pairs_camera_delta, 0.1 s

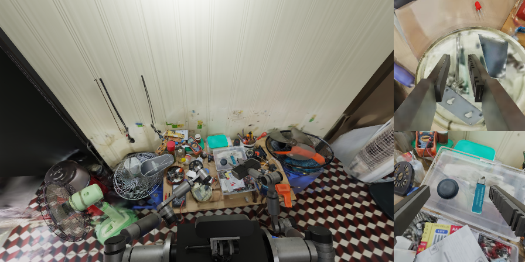R 251 206 1185, -32 -15 93, 88 -42 23, 62. L 32 389 1288, 7 54 84, 94 24 -23, 19. Camera 1294, -2 -65 -76

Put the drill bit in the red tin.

R: position x=-1 y=+4 z=+3 rotation rx=-0.1 ry=-0.2 rz=+0.2 grip=+1 | L: position x=-1 y=+1 z=+2 rotation rx=+0.1 ry=+0.1 rz=+0.1 grip=-1
